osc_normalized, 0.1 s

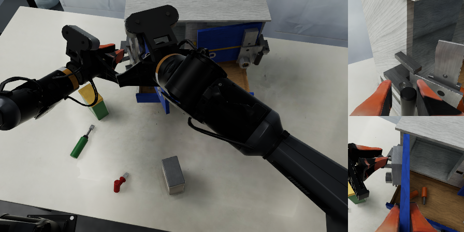R 332 78 307, 66 37 -65, 49 -87 0, 8. L 437 206 200, 85 -43 -31, -45 -89 -2, 24. Camera 6 -3 704, 47 6 -88, 14 -99 1

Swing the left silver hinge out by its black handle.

[0.000, 0.000, 0.000, 0.000, 0.000, 0.000, 1.00, 0.009, 0.010, 0.000, -0.002, -0.001, -0.031, 0.53]
